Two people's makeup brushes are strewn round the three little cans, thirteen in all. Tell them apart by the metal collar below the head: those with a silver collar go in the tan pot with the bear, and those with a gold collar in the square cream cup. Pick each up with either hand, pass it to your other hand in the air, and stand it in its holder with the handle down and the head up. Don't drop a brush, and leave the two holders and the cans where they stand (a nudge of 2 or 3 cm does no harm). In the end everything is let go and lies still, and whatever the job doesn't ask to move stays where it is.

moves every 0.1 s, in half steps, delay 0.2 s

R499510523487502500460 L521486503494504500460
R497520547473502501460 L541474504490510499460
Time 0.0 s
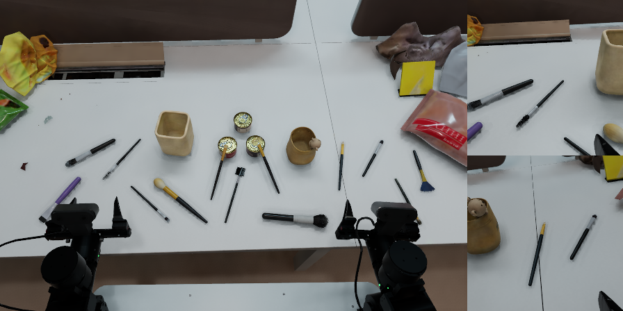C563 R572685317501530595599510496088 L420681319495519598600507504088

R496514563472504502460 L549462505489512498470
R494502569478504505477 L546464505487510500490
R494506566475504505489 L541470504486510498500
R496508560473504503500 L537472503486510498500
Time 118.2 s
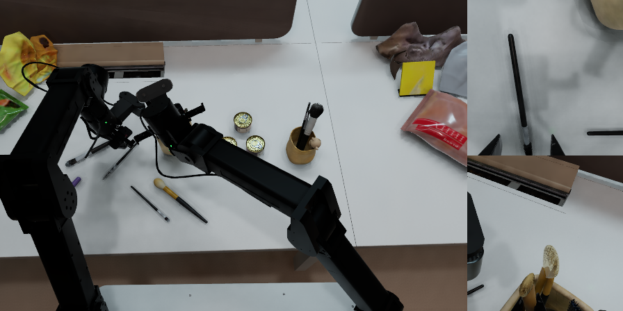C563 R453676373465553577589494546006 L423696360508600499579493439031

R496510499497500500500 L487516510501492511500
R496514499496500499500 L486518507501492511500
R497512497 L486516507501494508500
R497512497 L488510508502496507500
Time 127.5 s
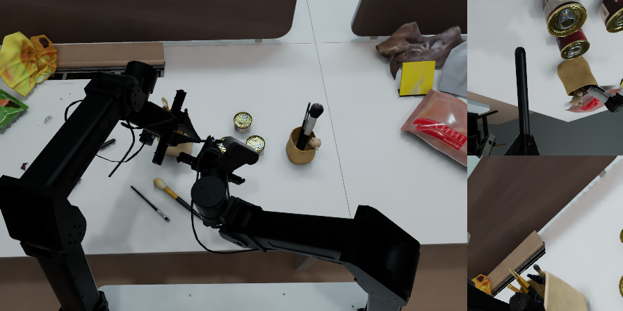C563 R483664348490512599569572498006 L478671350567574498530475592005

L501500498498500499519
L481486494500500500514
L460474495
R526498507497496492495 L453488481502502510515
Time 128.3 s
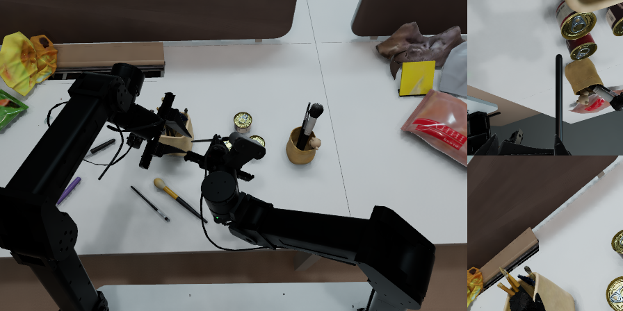C563 R490664351486516598576565500006 L471671344563577496532478592036

R559500517491484471495 L489556470509508526500
R561500515492484472495 L488552474509508526500
R561498515492484472495 L488546477509508526500
R559498517491484471495 L488542480508508525500
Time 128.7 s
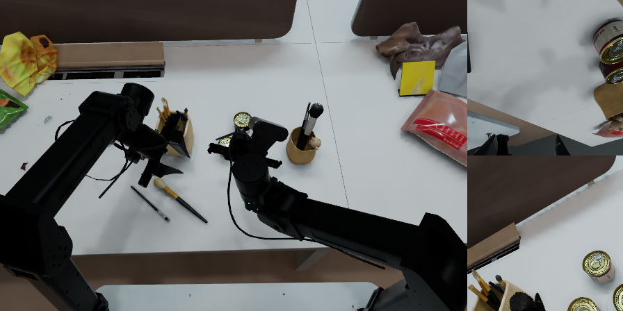C563 R501663354482524595585553503006 L470680337553585495540481589036

R559500517492484469495 L487540481508508525500
R559500514492484469495 L487536484508508525500
R559500514491484471495 L489534485508506525500
R559500514491482471495 L489530488508506525500
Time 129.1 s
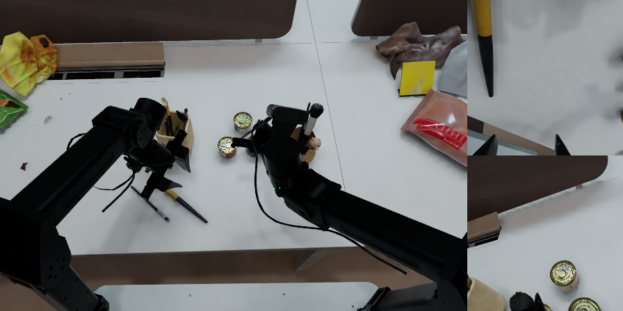C563 R514662358478533592593535510005 L469688331539592495549485586036

R559496517491482471495 L489528488506506526500
R558492515492482472495 L488526490506506526500
R558494515492484472495 L488524490506506526500
R558496515492484472495 L487522494506506526500
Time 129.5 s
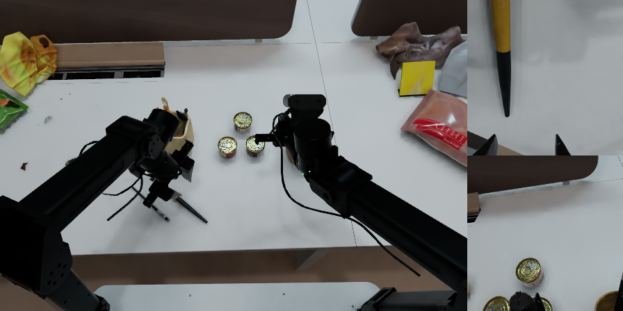C563 R526662361476543587597519517006 L468693328525597496555489583036

R558496515492484472495 L488520495506508526500
R546512513491486477495 L487520494505508528500
R535526514490488481495 L485520493505506528500
R516542511486492488507 L485518493503504524500
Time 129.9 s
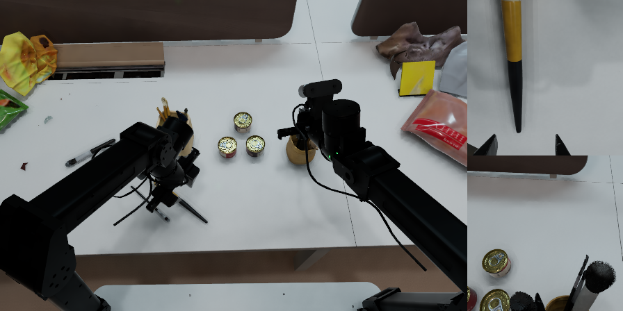C563 R538661364477551583597505524006 L468696326512599498561494579036

R503546508487494494500 L487518494503504521500
R498540506489496498500 L489512498501502514500
R498536506490500499500 L489506501502500510500
R499532507490500499500 L487504502502500507500
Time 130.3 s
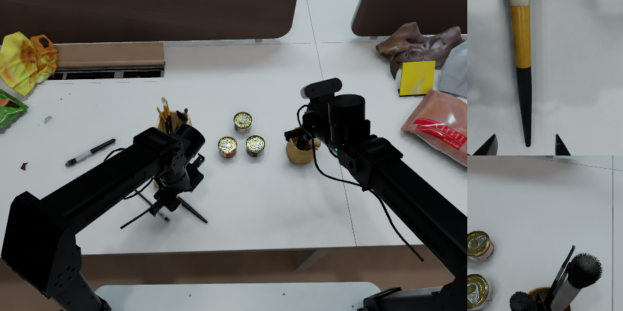C563 R540669366477560577596501528006 L468699324503600499563499577036

R499530507490500499500 L489504504502500507500
R499526507492500501500 L490502502500500506500
R499526504492500501500 L490502502500500506500
R499522504493502502500 L493502502
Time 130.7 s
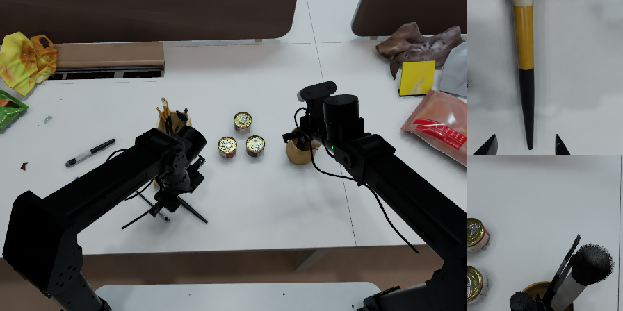C563 R540676367478565573596501528006 L467699324502600499563499578036

R499518504 L495502503
R500512503497502500500
R502512504497502500500
R502514504496502499500
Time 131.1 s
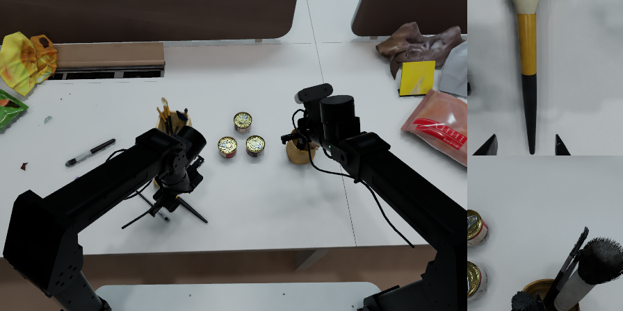C563 R539679367477567570596503529006 L466699325500600499563500578036

R502512504
R502512504497502500500
R503514503497502500500
R503510503
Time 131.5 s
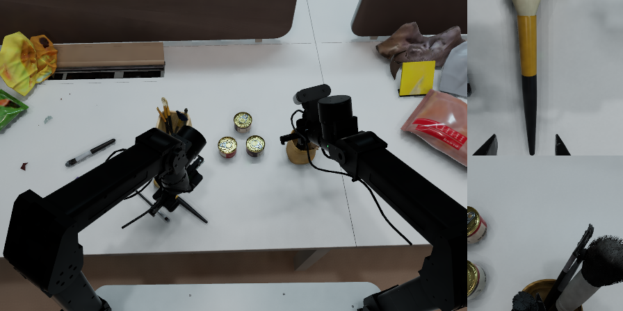C563 R539681367477569569596503529006 L466699325500600499563500578036

R503504503
hold
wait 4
R502500501500500500514 L500522500
R502500501500500500513 L500546500
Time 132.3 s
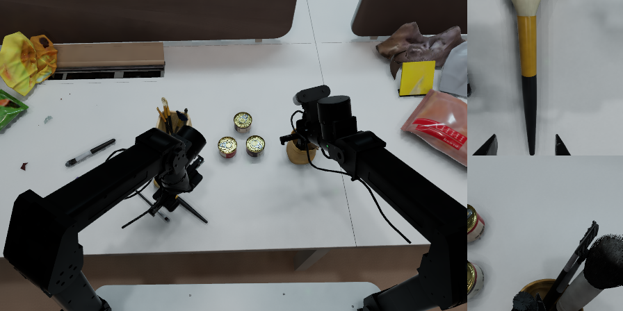C563 R539682367477569568596503528006 L466699325500600499563500578036

R500500500500500500508 L500562500
L503562503
L505544504
L503530505
